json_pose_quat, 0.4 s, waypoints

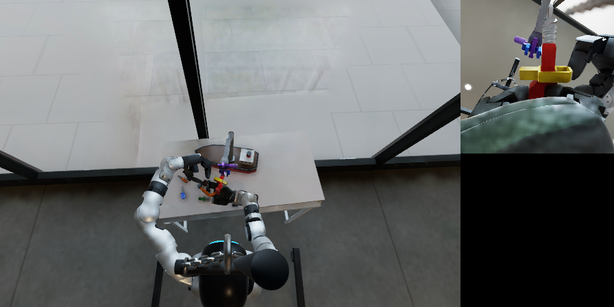R 283 20 223, 2 4 100, 45 89 -4, 16, tips -28 74 130, -23 91 128, -57 44 58. L 309 75 260, -72 -58 -38, 67 -72 -17, 22, tips 23 62 121, 22 87 125, 50 34 46. Camera 26 -8 1100, 42 -2 -91, -2 -100 1
{"right": {"position": [0.283, 0.020, 0.223], "rotation": [0.973, -0.019, 0.004, -0.231], "gripper": 0.016, "thumb": [-0.028, 0.074, 0.130], "index": [-0.023, 0.091, 0.128], "middle": [-0.057, 0.044, 0.058]}, "left": {"position": [0.309, 0.075, 0.260], "rotation": [0.135, 0.756, 0.348, -0.538], "gripper": 0.022, "thumb": [0.023, 0.062, 0.121], "index": [0.022, 0.087, 0.125], "middle": [0.050, 0.034, 0.046]}}

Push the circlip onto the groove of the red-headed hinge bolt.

{"right": {"position": [0.285, -0.038, 0.209], "rotation": [0.948, -0.009, -0.072, -0.311], "gripper": 0.000, "index": [-0.024, 0.092, 0.128]}, "left": {"position": [0.322, 0.076, 0.222], "rotation": [0.142, 0.748, 0.454, -0.464], "gripper": 0.029, "thumb": [0.023, 0.063, 0.121], "index": [0.022, 0.087, 0.124]}}
